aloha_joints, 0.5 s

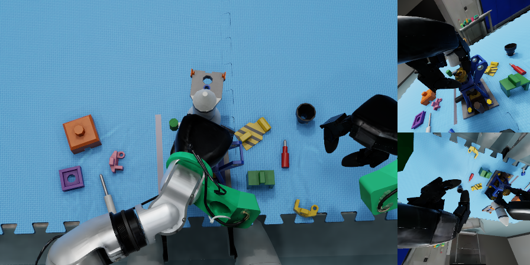R joints -28 -71 24 23 3 -41 26, 285 -210 190, -14 34 -93, 67 72 17, 20, tips -2 69 133, -2 97 131, -43 38 56. L joints -51 26 -65 -5 46 40 -29, 313 -4 112, 13 13 -98, -71 70 0, 29, tips 10 -68 133, 8 -102 134, -37 -38 67. Camera 79 29 1040, 29 -2 -96, -7 -100 0
[-0.882, 0.459, -1.131, -0.082, 0.808, 0.702, -0.508, 0.28, 0.010, -0.068, 0.133, 0.008, -0.102, 0.134, -0.037, -0.038, 0.067, -0.492, -1.233, 0.415, 0.402, 0.047, -0.707, 0.449, 0.19, -0.002, 0.069, 0.133, -0.002, 0.097, 0.131, -0.043, 0.038, 0.056]

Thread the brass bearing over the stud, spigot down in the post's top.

[-0.880, 0.459, -1.136, -0.077, 0.806, 0.700, -0.510, 0.53, 0.009, -0.060, 0.135, 0.007, -0.107, 0.135, -0.037, -0.038, 0.067, -0.492, -1.233, 0.415, 0.402, 0.047, -0.707, 0.449, 0.26, -0.002, 0.070, 0.133, -0.002, 0.096, 0.131, -0.043, 0.038, 0.056]
